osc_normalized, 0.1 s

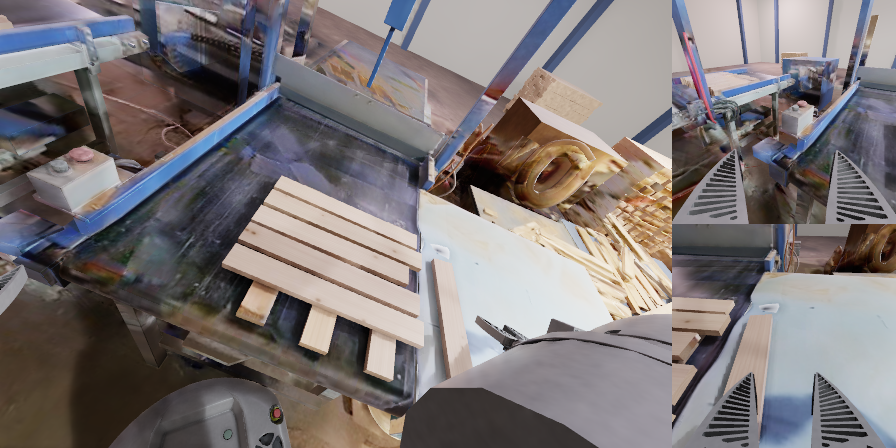R 102 -695 86, 66 -39 -64, -51 -86 0, 75. L 350 253 194, 93 -2 -38, -2 -100 0, 119. Base. Head -29 51. Camera 68 -4 613, 54 -48 -69, -35 -87 33

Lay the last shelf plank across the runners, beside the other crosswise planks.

[0.014, 0.035, -0.019, 0.019, 0.020, -0.004, -0.92, 0.000, 0.000, 0.000, 0.000, 0.000, 0.000, -0.98, 0.000, 0.000, 0.000, 0.000, 0.000]
